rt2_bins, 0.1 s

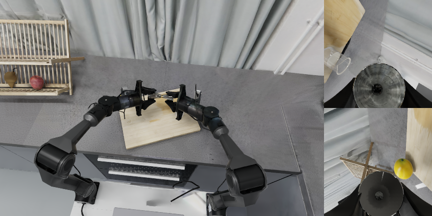R 380 -39 176, 57 75 -33, -51 0 -86, 38. L 379 32 179, 55 -77 -33, 50 -1 87, 44. Camera -126 -37 883, 53 3 -85, 9 -100 2

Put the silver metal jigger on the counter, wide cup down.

0 127 128 128 128 128 128 173 129 128 129 128 128 128 63
